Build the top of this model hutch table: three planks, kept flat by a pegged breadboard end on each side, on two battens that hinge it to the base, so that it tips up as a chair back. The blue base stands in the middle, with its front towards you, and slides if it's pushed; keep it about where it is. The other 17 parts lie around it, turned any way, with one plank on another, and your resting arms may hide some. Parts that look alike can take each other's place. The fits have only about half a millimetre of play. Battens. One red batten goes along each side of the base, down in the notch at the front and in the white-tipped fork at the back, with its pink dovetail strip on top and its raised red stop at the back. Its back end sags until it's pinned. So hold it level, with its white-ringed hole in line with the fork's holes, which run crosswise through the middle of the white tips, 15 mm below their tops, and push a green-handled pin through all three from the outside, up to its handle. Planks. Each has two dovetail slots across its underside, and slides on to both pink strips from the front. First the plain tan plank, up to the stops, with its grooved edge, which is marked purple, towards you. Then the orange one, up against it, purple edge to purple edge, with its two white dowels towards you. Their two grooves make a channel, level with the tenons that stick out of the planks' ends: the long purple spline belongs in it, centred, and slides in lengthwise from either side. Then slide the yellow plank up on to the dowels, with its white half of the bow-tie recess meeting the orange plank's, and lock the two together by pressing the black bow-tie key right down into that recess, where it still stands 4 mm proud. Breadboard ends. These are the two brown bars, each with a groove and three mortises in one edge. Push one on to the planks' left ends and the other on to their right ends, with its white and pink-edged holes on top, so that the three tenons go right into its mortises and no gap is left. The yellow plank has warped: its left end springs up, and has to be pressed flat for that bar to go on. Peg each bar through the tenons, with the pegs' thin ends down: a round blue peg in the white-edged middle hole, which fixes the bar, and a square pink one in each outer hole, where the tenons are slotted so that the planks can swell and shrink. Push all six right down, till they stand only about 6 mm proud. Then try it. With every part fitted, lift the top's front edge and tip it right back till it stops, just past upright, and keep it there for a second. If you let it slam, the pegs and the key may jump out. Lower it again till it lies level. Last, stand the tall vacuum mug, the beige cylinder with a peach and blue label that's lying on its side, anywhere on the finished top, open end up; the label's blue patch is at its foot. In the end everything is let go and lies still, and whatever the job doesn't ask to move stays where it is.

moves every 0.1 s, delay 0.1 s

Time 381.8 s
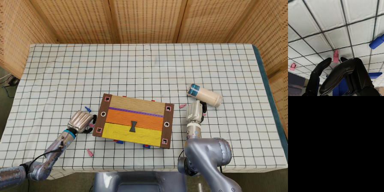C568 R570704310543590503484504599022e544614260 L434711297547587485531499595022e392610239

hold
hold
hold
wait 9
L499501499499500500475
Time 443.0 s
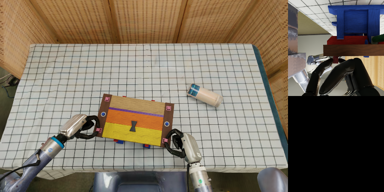C568 R521672274404509526526499597011e589624233 L453672285593533483518500598011e380593227

R500500500500500500513 L500500500500500500510
hold
hold
hold
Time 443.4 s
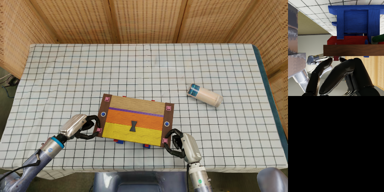C568 R521672274404509525525499597017e589624234 L453672285593533483518500598017e380593227

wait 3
R500493500 L500494500
R500486501501499500500 L501487501
R500489501 L500490502
R499496500 L500496502
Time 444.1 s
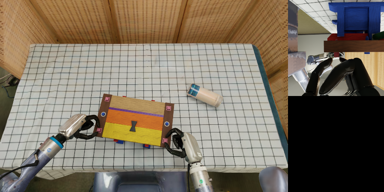C568 R521669275404508525525498597017e590622234 L453669285593533484518500598017e380591227

R499499499
hold
hold
R497500504500500500486 L503500502500500501487
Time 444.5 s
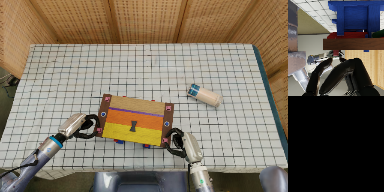C568 R521668275404509525525498597017e590622235 L453669285593533483518500598017e380591227

R494501508500500500486 L506499503500500501487
R495505506 L506503501
R498508502 L502507500500500499505
R501508500 L499509500
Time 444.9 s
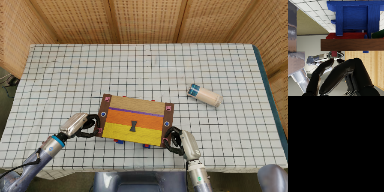C568 R519669277403508525525498597006e589623235 L455670286593534483518500598006e380592228

R501508500 L499508499
R500508500 L500506499
R499509499 L500506499
R500508499 L499506499
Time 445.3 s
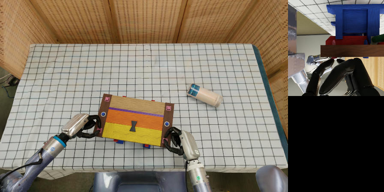C568 R519672277403508525525498597006e588624235 L455672286593533484518500598006e380594228

R500506499 L499504499
R500504499 L499503499
R501504499 L499503499
R501504499 L499503499
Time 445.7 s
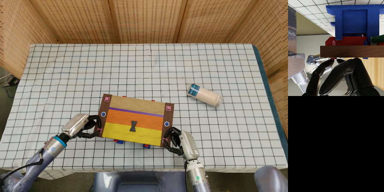C568 R519672277403507525525497597006e588624235 L455673286593533484518499598006e380594228

R501504499 L499503499
R501504499 L499503499
R500504499 L499503499
R500504499 L499503499
R501504499 L499503499
R501504499 L499503499
R501504499 L499503499
R501504499 L499503499
R501504499 L499503499
R503495500498500499540 L499493498501501502530
R506485502498500498540 L500483497502502503530
R518488508499501498540 L501484493506503505515
R529494514499502497540 L502491490510505506500
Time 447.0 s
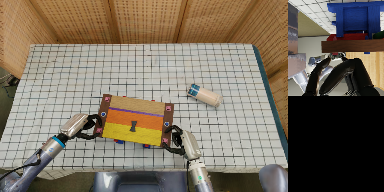C568 R523669278404510525525499597047e591619236 L455669285590539483521495598028e380592227

R530500514499502495536 L502495488508505505500
R529501514499501496521 L502497489508504506500
R531503514499501496508 L503497489509504506500
R535504515499502494500 L504498488509505505500
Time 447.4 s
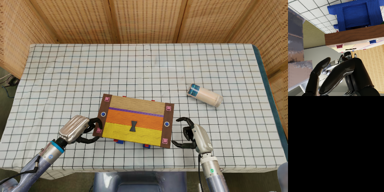C568 R533670283405515527527499596079e595610237 L456667281586548482528486595028e379591225

R520502509499501496500 L503499493505503503500
R520503510499501497500 L502499494505503503500
R526504513498501497500 L502499491508504505500
R534505517499502494500 L502500489509505506500
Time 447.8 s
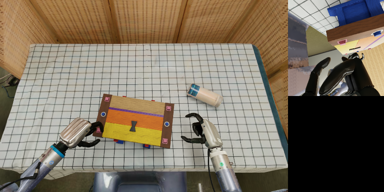C568 R545672289407521529530500596079e597602238 L457667277580557483536477591028e378593223

R532505517499501494500 L503500489509504506500
R532506516498501494500 L503499490509504506500
R533506517498502494500 L504499490509505505500
R532506518498502494500 L503500491509505506500
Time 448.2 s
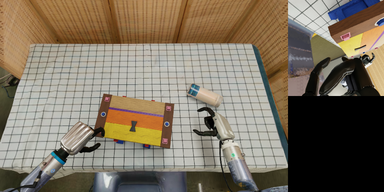C568 R558674295409529530532500595079e598595239 L458666273573567486545469584028e378595220

R531506519498502494500 L502502491509505507500
R531506519498502494500 L502501491509505506500
R530507520498502493500 L502501492509505506500
R529507522498502493500 L502502492509504506500
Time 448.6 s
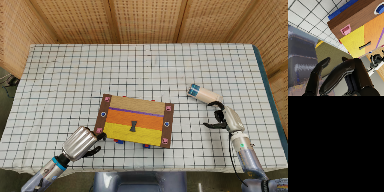C568 R569677302413537532534500594079e598591240 L459667271566575490553464577028e377596219

R528506523498502494500e499495502 L503501492509504506500
R527508524497502493500e497497503 L503501493509505506500
R526508525497502492500 L503502494509505506500
R523508526498502492500 L502503494509505506500
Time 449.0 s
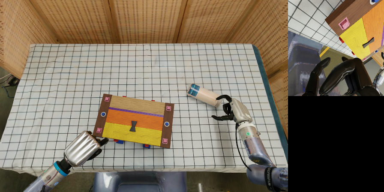C568 R583681313419548533538500593079e596590242 L460667268557582497563459566028e377598217

R521510526498502493500 L502503493509505506500
R520511527497503493500 L502502494510505507500
R519510526497503492500 L503502495509505506500
R512514520498502494500 L504504495510506507500
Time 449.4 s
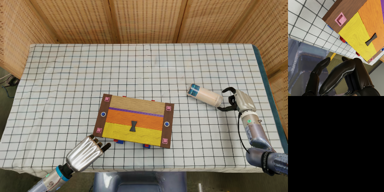C568 R590685322425557534541499591079e592591246 L461668266549587504571457556028e378600216

R509519514498501496500 L504505495513507509500
R504514507 L505505495514508509500
R501504503 L505506496514508510500
L505507498514507510500
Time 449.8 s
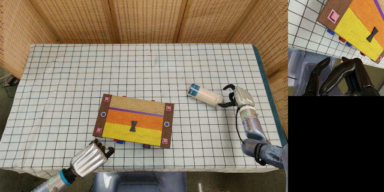C568 R594690327429562534542499591079e589596248 L462670264538591517582458540028e378603217

L505507499513508509500
L505507500514508509500
L505507502515508510500
L505508502514508510500
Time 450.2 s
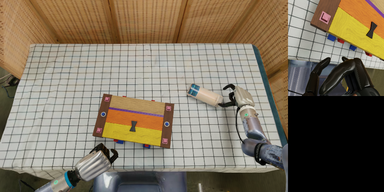C568 R594690327429562534542499591079e589596248 L464673264527591532591465522028e379605218

L505508503514508510500
L505509504514507510500
L505509504514507510500
L505510505514508510500
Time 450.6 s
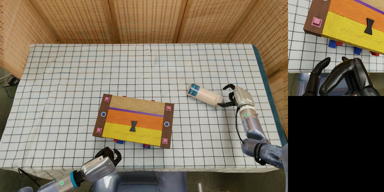C568 R594690327429562534542499591079e589596248 L466677265517585550597478504028e381608220

L505510506514508510500
L505510507514508509500
L504508506512507508500
L503506505509505506500
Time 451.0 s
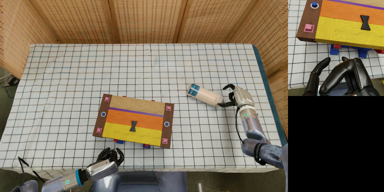C568 R594690327429561534542499591080e589596248 L468681268513576564599492490028e383611222

L503504504506503504500
L503504505505502503500
L502505506504502503500
L502505506504503503500
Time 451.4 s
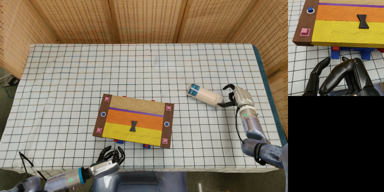C568 R594690327429561534542499591080e589596248 L468682269511572568599498486028e384612224

L502504505504502503500
L502501503503501501500
hold
hold
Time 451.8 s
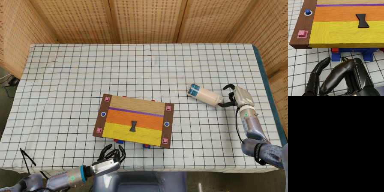C568 R594690327429561534542499591080e589596248 L469684271511570571599501484028e385613225

hold
hold
L501500506
L502500509
L501500510
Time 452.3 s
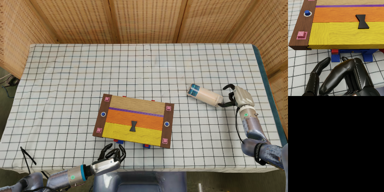C568 R594690327429561534542499591080e589596248 L469684272511570571599501484028e386613226

L501500506
L500501506
L501501506
L501501508
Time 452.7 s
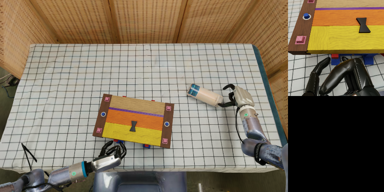C568 R594690327429561534542499591080e589596248 L469684275511569571599501484028e387613228

L501500508
L501500505
hold
hold
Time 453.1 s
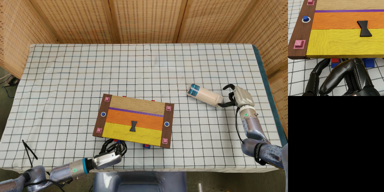C568 R594690327429561534542499591080e589596248 L470684277511569571599501484028e387613229

hold
hold
L499500501499500500469
L499500500499500500469
L501500499500500500490
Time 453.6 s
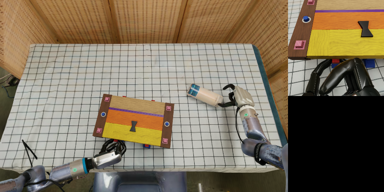C568 R593690327429561534542499591080e589596248 L470684277511570571599501484016e387613229

L501500499500500500490
L500500499500500499490
hold
hold
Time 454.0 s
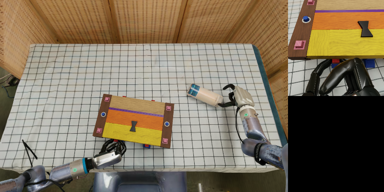C568 R593690327429561534542499591080e589596248 L470684277511570571599501484016e387613229

hold
hold
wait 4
L500496500498500501490
L500492500497500501490
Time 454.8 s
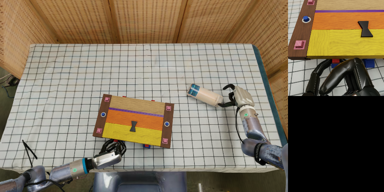C568 R593690327429561534542499591080e589596248 L470684277511570571599500484015e387613229

L500485502495500501490
L501480503494500501490
L501472506492501502490
L502466509490501502490
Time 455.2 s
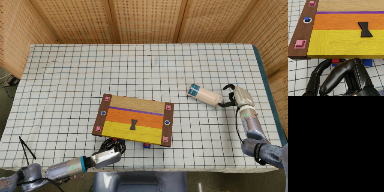C568 R593690327429561534542499591080e589596248 L469679278509577564599501485015e385604232

L503464514490501502490
L504465517491501502490
L505465521492501502490
L505466524491500502490
